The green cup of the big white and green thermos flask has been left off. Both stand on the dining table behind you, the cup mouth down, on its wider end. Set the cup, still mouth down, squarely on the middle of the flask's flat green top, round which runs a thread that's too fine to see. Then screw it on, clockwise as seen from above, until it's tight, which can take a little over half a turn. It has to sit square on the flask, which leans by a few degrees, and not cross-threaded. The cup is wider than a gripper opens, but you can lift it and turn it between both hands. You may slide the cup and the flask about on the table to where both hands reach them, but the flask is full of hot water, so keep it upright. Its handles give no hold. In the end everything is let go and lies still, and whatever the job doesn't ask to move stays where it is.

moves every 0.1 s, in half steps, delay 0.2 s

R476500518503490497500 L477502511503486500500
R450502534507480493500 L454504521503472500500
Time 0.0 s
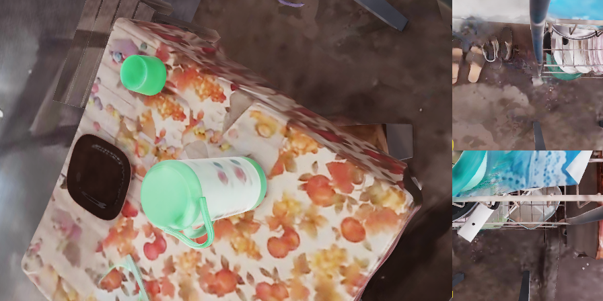C624 R545653339526589537584499445094 L428653406525588540585500447094

R442500538509476495500 L450504523503470500500
R435494537513476490500 L440502524506464500500
R435488537516476490500 L436500522508462500500
R440492532514478492500 L443500518507466502500
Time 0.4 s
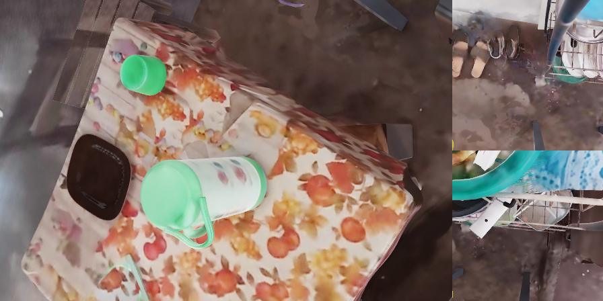C624 R537655344523588542589498455094 L422654410520588543591500458094

R438492531516478493500 L436498520510462502500
R434494532517476492500 L432496521510460502500
R438494528514478495500 L436498517510464502500
R436490525517478495500 L433496517511462503500
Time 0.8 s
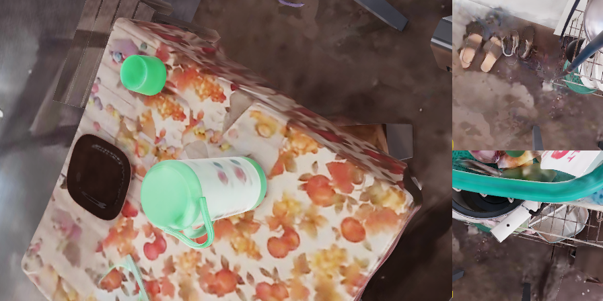C624 R527655348519585549595498467094 L414655413512587547596501473094

R433490525518476496500 L429498515511460503500
R439494520516478496500 L435496513511464503500
R433492517518476496500 L429498512511462503500
R429490518520476498500 L425498514513460505500
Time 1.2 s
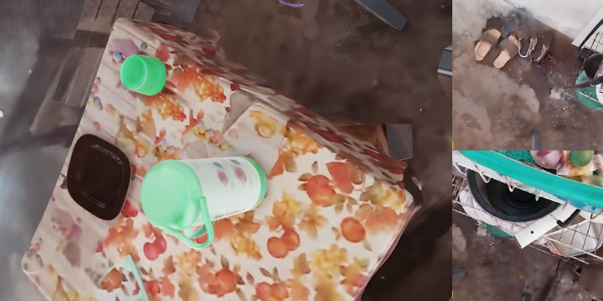C624 R515656352512582556598498482094 L404656416502586551600503491094

R436490514517478498500 L432496510511464503500
R433488511518478499500 L426496509513462505500
R430490508518476499500 L421496509514458506500
R439492506517480500500 L431496505513464505500
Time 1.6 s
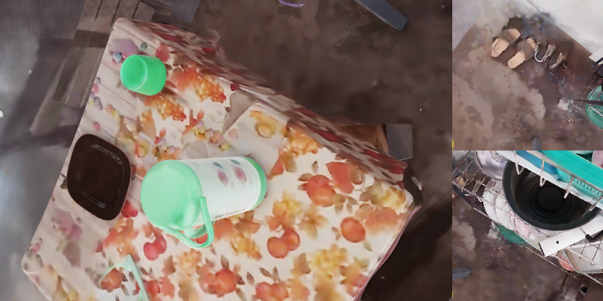C624 R504656354504578562600498497094 L394658418491584553599504510094

R435490501518478502500 L425496505513462507500
R429490501520476503500 L418494504515460507500
R436490500517478503500 L426494501513464507500
R435488498517478503500 L419496499514462509500
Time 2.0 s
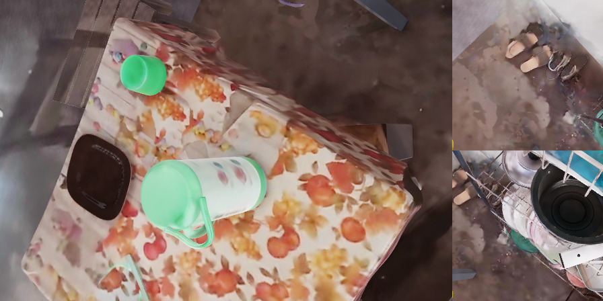C624 R493657354495574567599498510094 L384659419480582553596505528094

R432486495518478505500 L417494499515460510500
R438490493517480503500 L424496498514464509500
R438488487517478506500 L418496495514462509500
R437488486518478508500 L414496496515460510500
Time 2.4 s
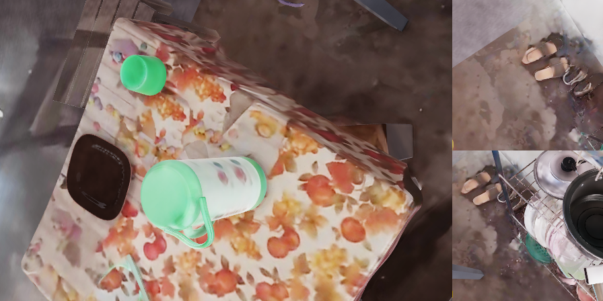C624 R481658352484570569597498525094 L372661420468579552589506545094

R441488487517478506500 L420500494512464510500
R437488483517478509500 L415502492512462513500
R438486481517476509500 L411504494512462513500
R442486480517478509500 L414506494511464512500
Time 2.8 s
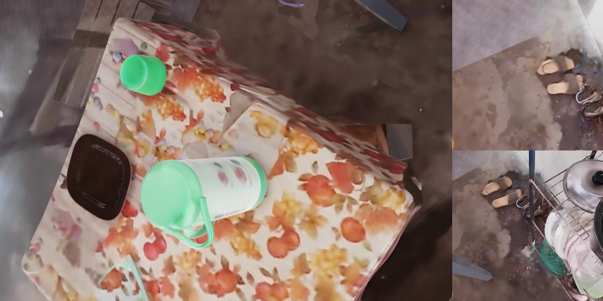C624 R471658348472566570592498538094 L361661419457575550580506560094

R441486476517478509500 L410508489512462513500
R438484473515476510500 L407508486511462514500
R441486473515478510500 L411508485511464514500
R446484472514478512500 L408508485511464517500
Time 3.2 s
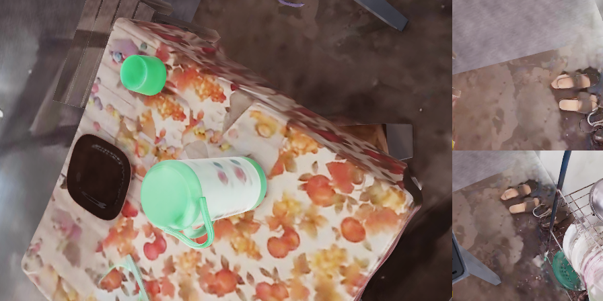C624 R461659344461562568586499551094 L349664417445571544568506573094

R446484469514478512500 L407510481511462517500
R447484468512478513500 L409508479511464517500
R449484463512478513500 L406510476512464519500
R450484462512478513500 L406510474512464522500
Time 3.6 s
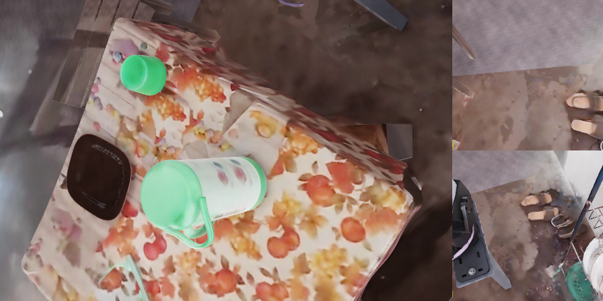C624 R451659337447557563577499564094 L334667414433566535552507585094

R451484461512476513500 L407512472509464521500
R453482459512476516500 L406512468509464521500
R454482458511476514500 L408512464511464523500
R453482454511476514500 L409514457509462524500
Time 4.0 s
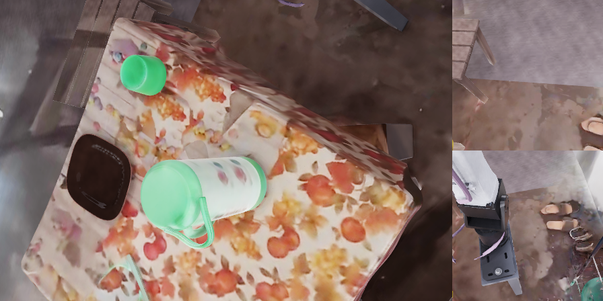C624 R444659330437553557567500574094 L321672410424560526537508592094

R453480451510476516500 L413514453509462524500
R456482451510476516500 L415512448509464524500
R460482452510476516500 L418512443508464523500
R471480470508484514500 L437502457505472520500
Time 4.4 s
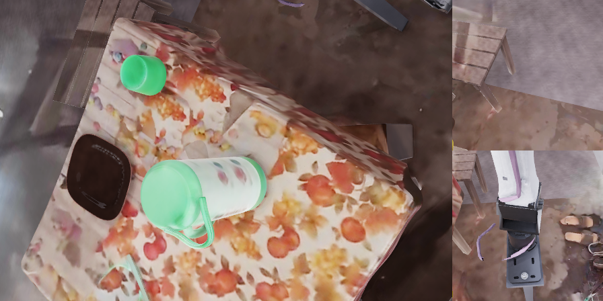C624 R437660322428549549556500583094 L310676405417553515523508597094

R474480467508484514500 L443504455505472520500
R470478460507482516500 L445508448505472520500
R466480447507476516500 L437518431505466520500
R473480463505484514500 L451514442502472514500
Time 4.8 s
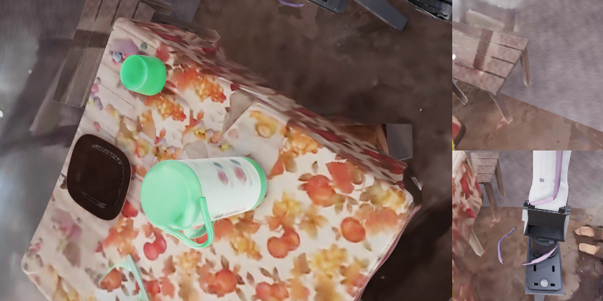C624 R433659316421545542547500588094 L300679398412546505509507599094

R475480463505484514500 L455512441501474516500
R473480457504482516500 L456508437502472517500
R469480447505478517500 L450518421502468520500
R477480461504484516500 L462516437500474514500
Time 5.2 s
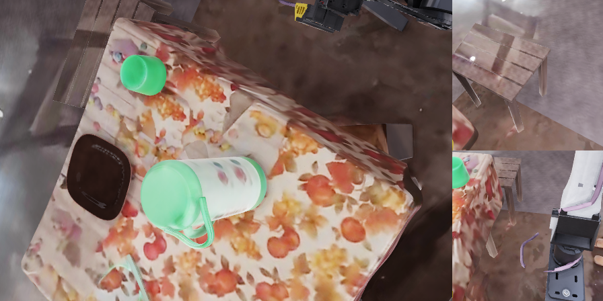C624 R428659308415541532536500593094 L292683389409540493495506600094

R478478460504484516500 L466516435500474514500
R477474456504482518500 L468510431500474517500
R473476443504476518500 L462516417500468517500
R480478458502484517500 L472518430498474513500
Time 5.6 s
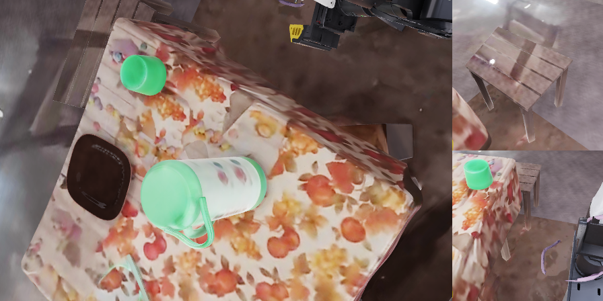C624 R425659301411538525527501596094 L287686380408536483484505599094

R480474458502482517500 L479516432495474513500
R479474451501480518500 L482514426497474514500
R475474439502476520500 L480518412497470514500
R479480451501480516500 L485516426496474510500
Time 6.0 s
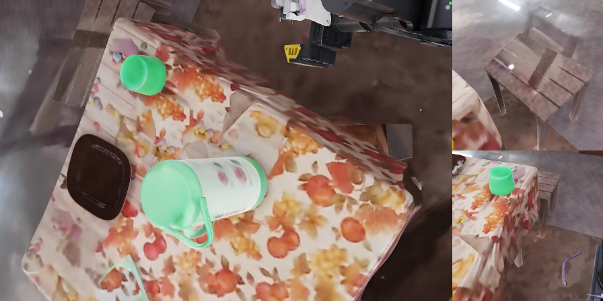C624 R422658294407533516517501598094 L282690370409532472471503596094

R480478453501480516500 L489516428494476511500
R480476447501480518500 L492516425495476513500
R479476432500474520500 L494524412495472513500
R483478447500480517500 L496518424494474508500
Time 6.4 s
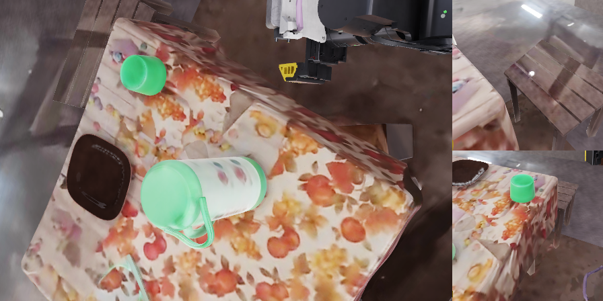C624 R419657286404528506506501600094 L279694358412526460459502591094

R484474452498480518500 L502516426496474510500
R484472446500478520500 L505512427494474511500
R483472430498474521500 L508522412494472511500
R486476444498478518500 L508520424493476507500
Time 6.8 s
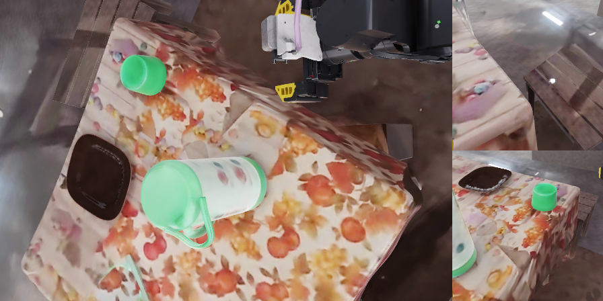C624 R416656278403523496496501600094 L278697347417522449448500586094

R487472446498480518500 L513518424494476508500
R487470443497478520500 L515516425494476508500
R486470428497474523500 L521522414494472508500
R490474446497480520500 L517520428494476506500
